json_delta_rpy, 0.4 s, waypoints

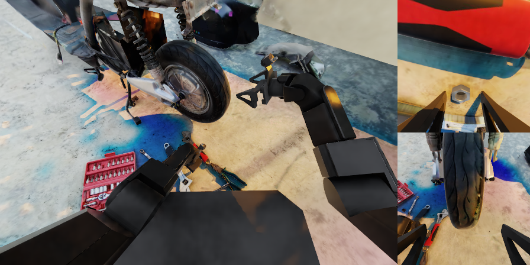R 635 -155 391, 52 70 -49, 80 -61 -1, 99. L 466 65 15, -6 4 -100, -67 -74 0, 48. Base. Camera 221 24 785, 50 -1 -87, -2 -100 0

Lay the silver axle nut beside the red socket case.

{"right": {"position": {"x": 0.2, "y": 0.1, "z": 0.0}, "rotation": {"roll": 0.0, "pitch": 0.1, "yaw": 0.0}, "grip": 1.00}, "left": {"position": {"x": 2.9, "y": 2.2, "z": -1.3}, "rotation": {"roll": 0.0, "pitch": -0.6, "yaw": -0.8}, "grip": 0.49}, "base": {"forward": 0.0, "left": 0.0, "turn_left": 0.2}}
